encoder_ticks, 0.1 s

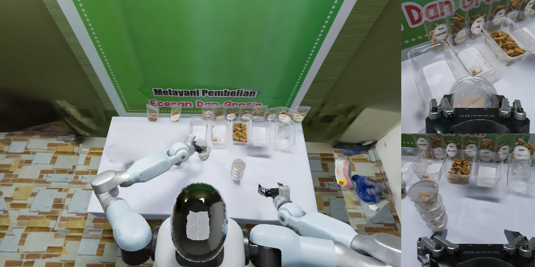R joints -30 -16 -48 138 86 4 30, 340 -333 228, 69 7 -72, 10 -99 0, 97. L joints 3 -53 44 -98 -90 39 -39, 582 25 184, 56 -32 -77, -49 -87 0, 65. Camera -86 -18 1441, 51 3 -86, 3 -100 -2
1705,1866,1499,3623,3023,2094,2388,97,2081,1446,2545,935,1026,2497,1609,65

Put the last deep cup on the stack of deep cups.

1705,1866,1499,3623,3023,2094,2388,98,2074,1408,2557,965,1028,2490,1598,60
